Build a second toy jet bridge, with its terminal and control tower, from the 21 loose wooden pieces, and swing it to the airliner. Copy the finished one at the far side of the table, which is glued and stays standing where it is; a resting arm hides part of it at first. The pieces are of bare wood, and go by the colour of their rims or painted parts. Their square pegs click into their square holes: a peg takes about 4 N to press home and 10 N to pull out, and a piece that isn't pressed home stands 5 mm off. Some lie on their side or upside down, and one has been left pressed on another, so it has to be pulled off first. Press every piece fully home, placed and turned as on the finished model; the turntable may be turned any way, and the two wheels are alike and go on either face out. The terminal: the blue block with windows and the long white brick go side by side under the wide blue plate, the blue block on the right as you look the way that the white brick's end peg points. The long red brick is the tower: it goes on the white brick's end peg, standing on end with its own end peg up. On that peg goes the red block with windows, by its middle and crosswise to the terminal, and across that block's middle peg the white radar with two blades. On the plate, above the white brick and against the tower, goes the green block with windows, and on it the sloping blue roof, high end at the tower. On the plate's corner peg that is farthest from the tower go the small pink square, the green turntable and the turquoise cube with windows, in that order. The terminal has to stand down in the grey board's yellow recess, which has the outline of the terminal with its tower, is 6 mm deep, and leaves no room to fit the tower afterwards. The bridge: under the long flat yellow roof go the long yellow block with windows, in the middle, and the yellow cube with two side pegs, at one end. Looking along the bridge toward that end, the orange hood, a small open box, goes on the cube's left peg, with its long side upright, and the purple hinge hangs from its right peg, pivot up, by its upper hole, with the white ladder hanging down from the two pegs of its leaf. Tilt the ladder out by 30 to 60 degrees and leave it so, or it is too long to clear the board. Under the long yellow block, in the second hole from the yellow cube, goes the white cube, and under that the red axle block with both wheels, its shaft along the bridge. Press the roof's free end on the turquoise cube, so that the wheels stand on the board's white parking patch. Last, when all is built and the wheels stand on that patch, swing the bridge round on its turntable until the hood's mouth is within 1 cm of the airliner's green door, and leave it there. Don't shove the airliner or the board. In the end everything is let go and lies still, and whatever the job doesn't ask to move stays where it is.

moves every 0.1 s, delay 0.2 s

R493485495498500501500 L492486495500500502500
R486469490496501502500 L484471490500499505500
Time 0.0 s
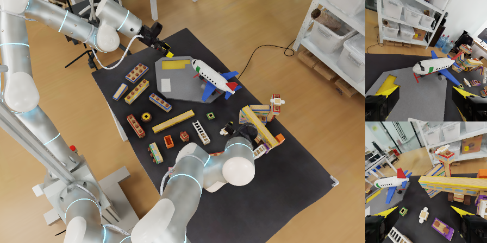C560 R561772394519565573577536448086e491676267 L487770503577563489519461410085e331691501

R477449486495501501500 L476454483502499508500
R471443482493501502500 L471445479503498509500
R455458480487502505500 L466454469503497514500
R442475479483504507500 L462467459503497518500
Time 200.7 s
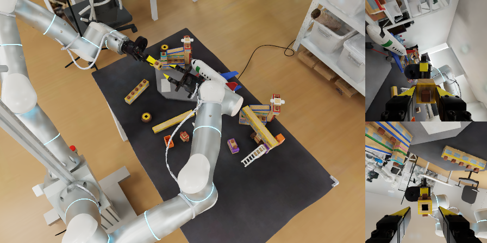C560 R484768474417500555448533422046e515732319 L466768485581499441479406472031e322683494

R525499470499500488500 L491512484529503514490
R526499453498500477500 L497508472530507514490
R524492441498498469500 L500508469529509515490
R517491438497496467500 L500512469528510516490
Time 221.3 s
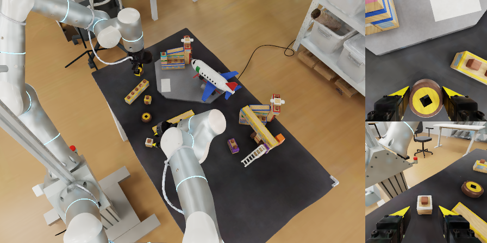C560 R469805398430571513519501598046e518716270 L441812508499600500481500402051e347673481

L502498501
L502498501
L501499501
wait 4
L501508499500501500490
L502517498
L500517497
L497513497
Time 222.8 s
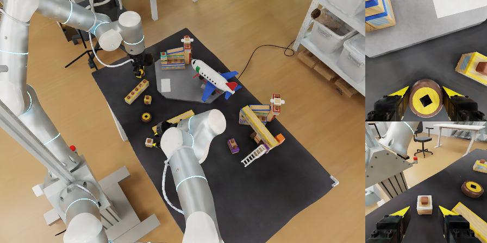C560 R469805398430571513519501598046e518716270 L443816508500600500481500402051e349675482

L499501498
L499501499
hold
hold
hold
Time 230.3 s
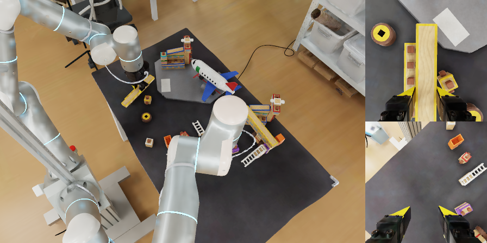C560 R535765355500600500519500598046e491689237 L444804468501600500580499441031e348662462

L502499501
L502498501
L502498501
L502498501
L502498501
L502499500
hold
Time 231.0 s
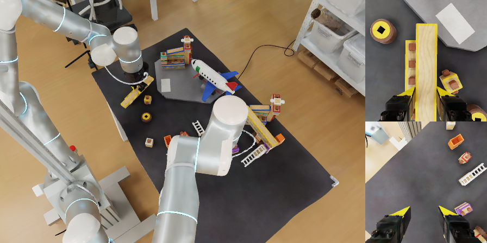C560 R535765355500600500519500598046e491689237 L444804469500600500581500441031e348662462

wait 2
L494502515
L488504529
L489505526
L494505513
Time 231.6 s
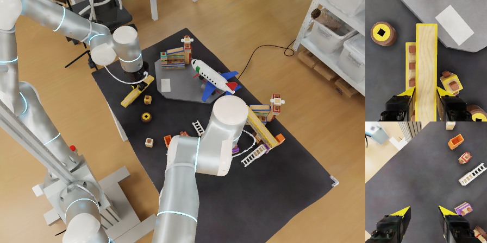C560 R535765355500600500519500598046e491689237 L443804473501600500579499439031e348662463

L498504503
L498504501
L498503500
L498502500
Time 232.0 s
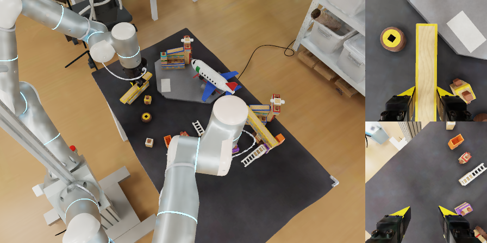C560 R535765355500600500519500598046e491689237 L442805476501600500581499441031e346663465

L497503499
L497503499
L497503499
L498503499500500501490
L499503500
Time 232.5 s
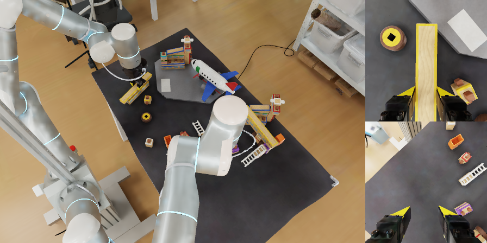C560 R535765355500600500519500598046e491689237 L441806476501600500581499441031e347663465

L499502500
L500501501
L500501502
L499501502
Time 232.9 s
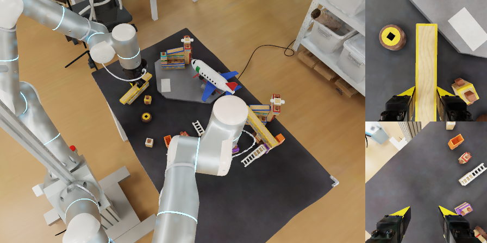C560 R535765355500600500519500598046e491689237 L441806476500600500581500441031e347663465

L498500501
L498500500
L498500500
L498502500
L499504500
L500504500
L499503500
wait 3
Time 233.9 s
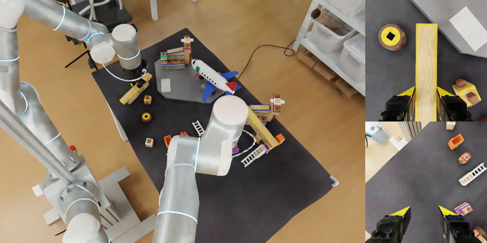C560 R535765355500600500519500598046e491689237 L441807476500600500581500441031e348663465

L498503499
L497506499
L495509499500500502490
L493512499
L494511499
L494508499
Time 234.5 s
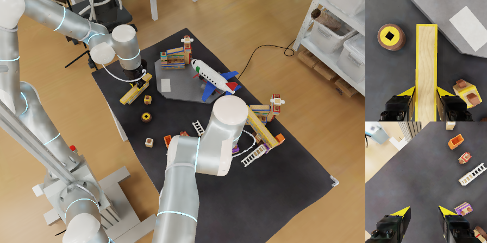C560 R535765355500600500519500598046e491689237 L441808476500600500581500441031e348664465

L500500500500500500490
L500500500
L500502500
L499502500
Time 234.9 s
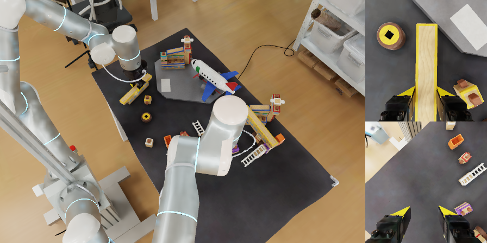C560 R535765355500600500519500598046e491689237 L441808476501600500580500441031e349664465

hold
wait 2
L499501500500500500514
L499501500500500500511
L499500500500500500509
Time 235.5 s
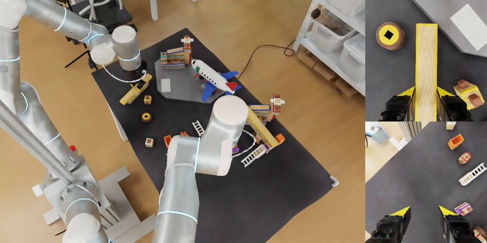C560 R535765355500600500519500598046e491689237 L441809476500600500580500441032e349664465

hold
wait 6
L497505495
L492510489
L486516482
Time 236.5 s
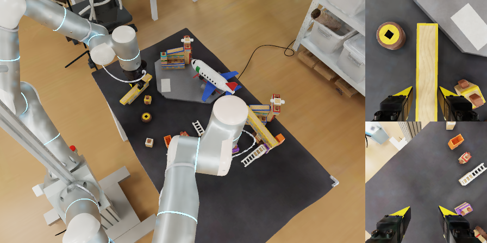C560 R535765355500600500519500598046e491689237 L441809476501600501581500441041e349664465

L483520479499501502500
L485518482
L488515486
L494508493
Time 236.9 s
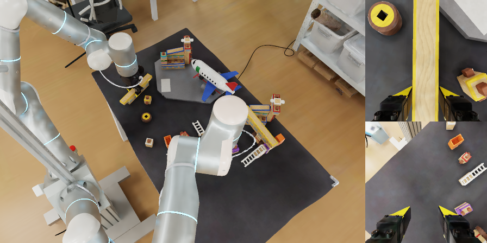C560 R535765355500600500519500598046e491689237 L436815469500600500580500440041e350664465

L496505497
L499502500499500500460
L499501500499500500460
L499501500500500500469
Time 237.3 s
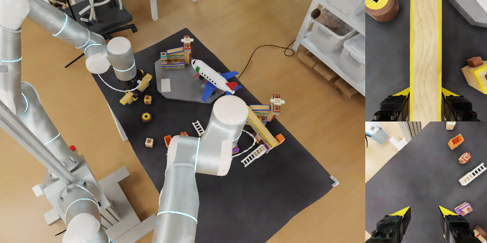C560 R535765355500600500519500598046e491689237 L435817467500600500580500440031e351664465

L500501500500500500469
L500501500500500500469
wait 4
L500485500
L500469500
L513462505500511498490
L525464510500522497490
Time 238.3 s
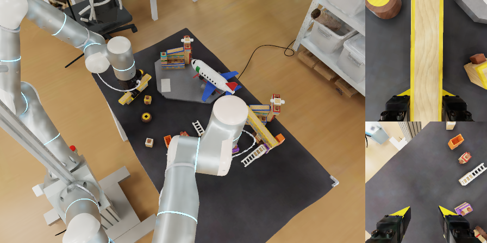C560 R535765355500600500519500598046e491689237 L432813467497600499580502440031e349664465

L533477514500530497490
L537488516500536497490
L536496517500537499490
L535499517500538500490
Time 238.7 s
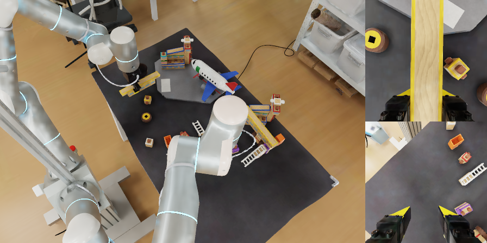C560 R535765355500600500519500598046e491689237 L442804471499600500546500411031e346664467

L536498516499538499490
L536498516499538499490
L525509512500522499490
L514520506500506499490
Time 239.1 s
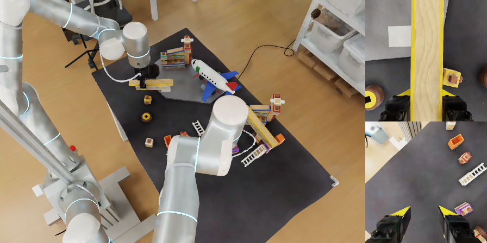C560 R535765355500600500519500598046e491689237 L453804476499600500495500400031e352668471

L502518501
L499509500
hold
hold
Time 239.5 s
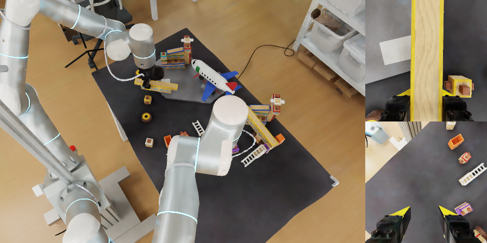C560 R535765355500600500519500598046e491689237 L457809479499600500483500402031e357672475

hold
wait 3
L511500487
L522500474
L529499464500502500490
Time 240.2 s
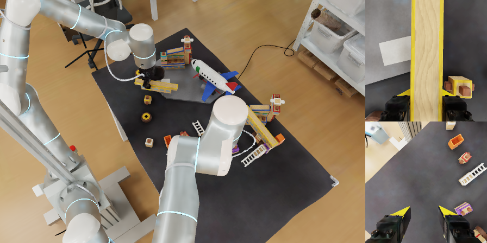C560 R535765355500600500519500598046e491689237 L458809478499600500483500401031e359672474

L530499461500503500490
L530500462
L530500463
L512506477
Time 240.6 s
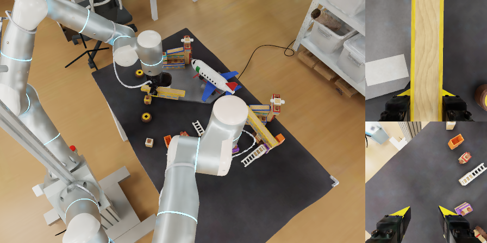C560 R535765355500600500519500598046e491689237 L469808465500600499483499402031e367673471

L494511492
L487515501
L489515502
L495509501
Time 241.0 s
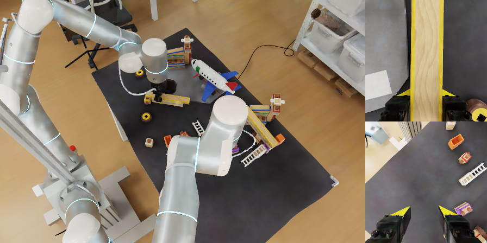C560 R535765355500600500519500598046e491689237 L472810459500600500481500402031e371674469

L496505500
L498501500
hold
hold
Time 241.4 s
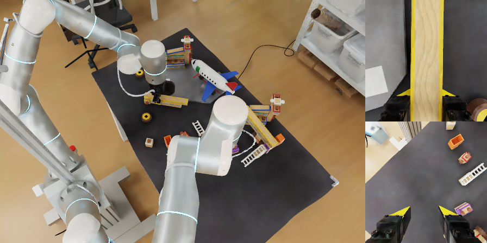C560 R535765355500600500519500598046e491689237 L470813460499600500481499402031e372675469

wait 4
L499500501
L498501501
L498501501
L498501501
L499501501
L499502500
L499503500
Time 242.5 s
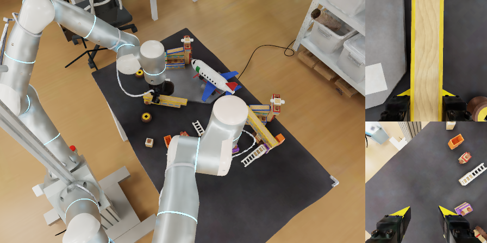C560 R535765355500600500519500598046e491689237 L469814460499600500481499402031e371675470

L499503500500501501490
L500503500
L502502500
L501501501
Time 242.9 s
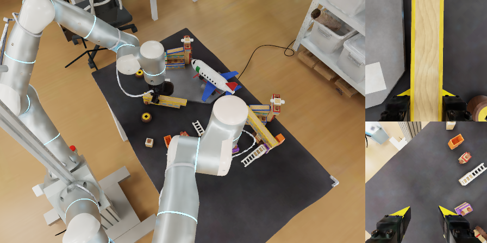C560 R535765355500600500519500598046e491689237 L469814460499600500481499402031e372675470

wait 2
L500500501
hold
L499500500
L500502499
L500503499
L500503499
L500502499
hold
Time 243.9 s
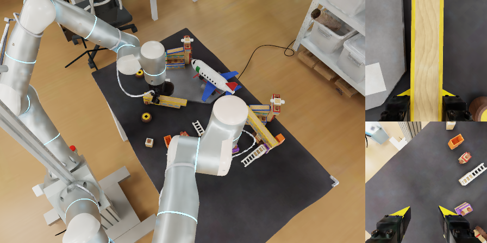C560 R535765355500600500519500598046e491689237 L469815460499600500480499402031e372675470

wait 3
L499502500
L499504501
L498507500
L497509500
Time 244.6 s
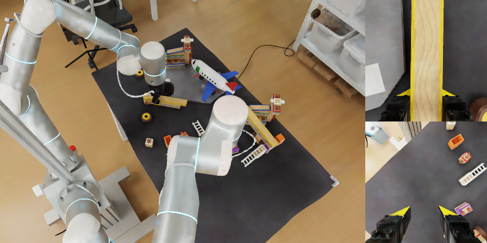C560 R535765355500600500519500598046e491689237 L469816460499600500480499402031e373676470

L496508500
L496505500
L500500500
L500500500
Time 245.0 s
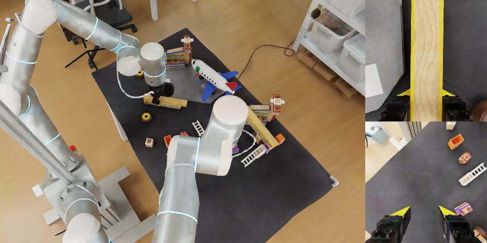C560 R535765355500600500519500598046e491689237 L469817460500600500480500402031e373676470

hold
hold
hold
hold
L500483500
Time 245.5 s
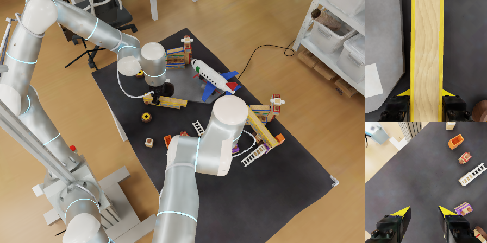C560 R535765355500600500519500598046e491689237 L469817460499600500480499402031e373676470

L499465500
L499460485500513497490
L497463470500527496490
L487478452500536498490
L484485445500541499490
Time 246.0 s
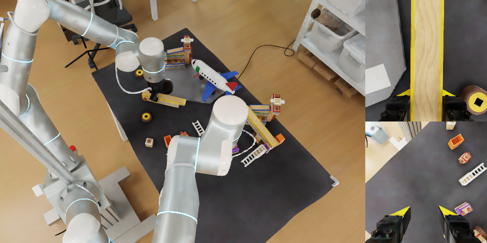C560 R535765355500600500519500598046e491689237 L468808457498600500467499405031e367672469

L481490441499543499490
L482490441499543499490
L482491442500543499490
L482491441500543500490
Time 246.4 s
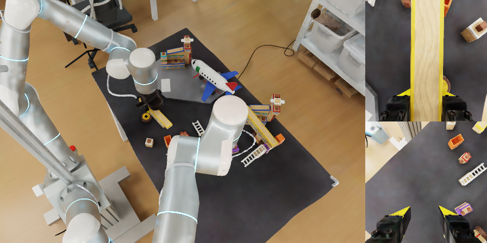C560 R535765355500600500519500598046e491689237 L460803435499600501415500447031e363670468

L481491441500543500490
L482491442500544499490
L487503460499528499490
L494516478499511500490
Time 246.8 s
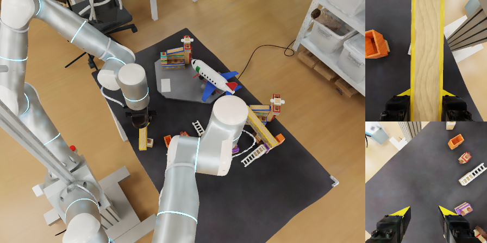C560 R535765355500600500519500598046e491689237 L454800414500600502400500509031e363670468

L496516494500503501490
L497508498
hold
hold
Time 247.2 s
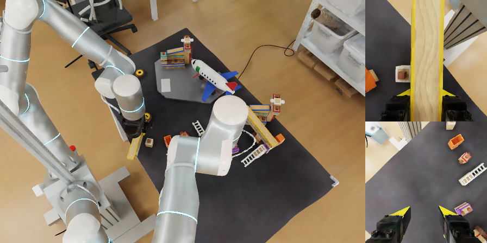C560 R535765355500600500519500598046e491689237 L452804408500600501402500519031e366671467

hold
L511501494
L521501488
L528501483
L529501481
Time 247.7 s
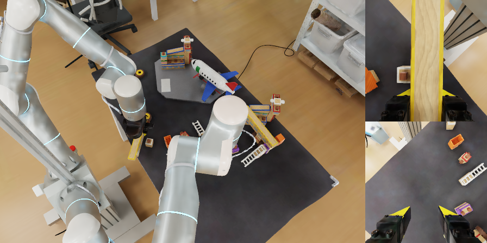C560 R535765355500600500519500598046e491689237 L454804407500600501402500518031e368671466

L519502487
L508503494
L500503499
hold
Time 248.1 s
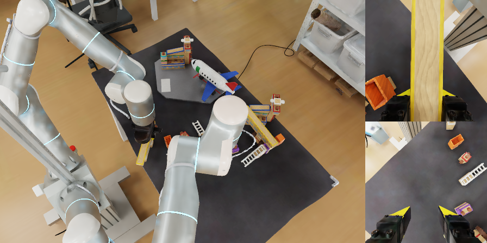C560 R535765355500600500519500598046e491689237 L462805402500600501402500518031e376673463

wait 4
L499501500
L499502500
L499502500
L499502499
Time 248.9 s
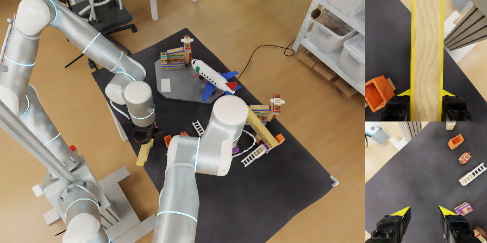C560 R535765355500600500519500598046e491689237 L462806402501600501402500518031e377674463

L500502499500500501490
hold
L501500501
L501499501
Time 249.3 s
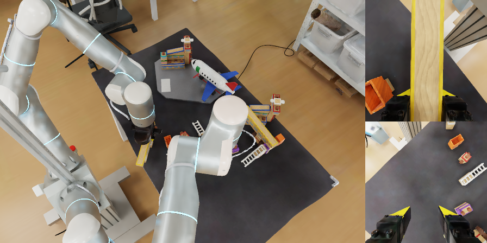C560 R535765355500600500519500598046e491689237 L462807402500600501402500518031e377674463

hold
L500499501
hold
hold
L500501500
L501503499
L501503499
L500502500
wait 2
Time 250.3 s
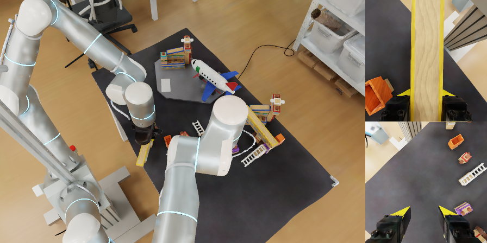C560 R535765355500600500519500598046e491689237 L462807402500600501402499518031e378674463

hold
L500503500
L499505501
L497508501
L496510501
L496508500
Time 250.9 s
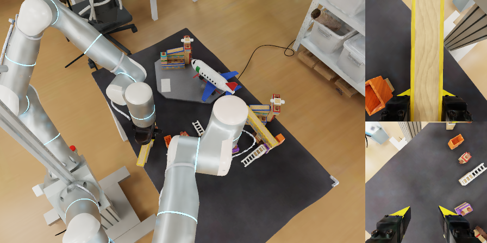C560 R535765355500600500519500598046e491689237 L463808402500600501402500518031e378675463

L496505500
L496504500
L496504500
L498502500
L499500500
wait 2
